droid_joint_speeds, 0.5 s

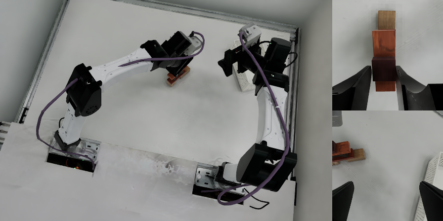R joints -5 88 72 -22 -41 -26, 423 -229 234, 62 61 -48, 69 -72 -2, 86. L joints -42 126 109 -41 -4 -6, 397 -43 111, 44 -30 -85, -57 -82 0, 29. Camera -31 -84 998, 26 5 -96, 21 -98 0

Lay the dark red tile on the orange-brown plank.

[0.00, 0.00, 0.00, 0.00, 0.00, 0.00, 0.00, 0.00, 0.02, 0.01, 0.00, 0.00, 0.00, 0.85]
